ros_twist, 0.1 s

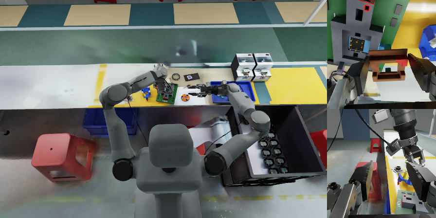R 523 -163 243, 1 100 -1, 100 -1 0, 48. L 642 39 117, 34 1 -94, -9 100 -3, 51. Camera -160 26 1257, 47 -1 -88, -2 -100 0

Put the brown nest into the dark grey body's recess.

right_twist: {linear: {x: 0.000, y: 0.000, z: 0.000}, angular: {x: 0.00, y: 0.00, z: 0.00}}
right_gripper: {position: 0.047}
left_twist: {linear: {x: 0.018, y: -0.101, z: -0.039}, angular: {x: 0.00, y: -0.12, z: -0.54}}
left_gripper: {position: 0.037}
